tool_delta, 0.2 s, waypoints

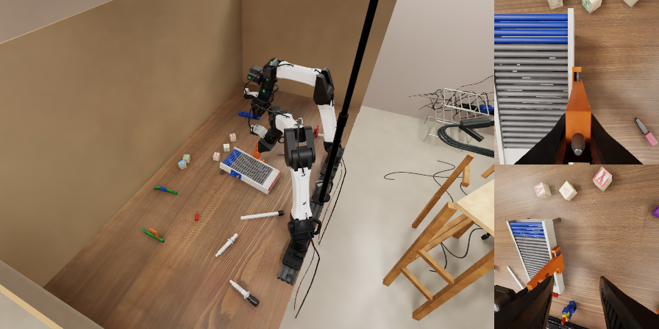R 49 832 1142, -29 93 -22, 48 34 81, 46. L 66 919 993, -40 89 21, 49 1 87, 14. Camera 1046, 0 72 70, 100 0 0

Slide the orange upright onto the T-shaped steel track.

R500500500500500500501 L512501504501502499486
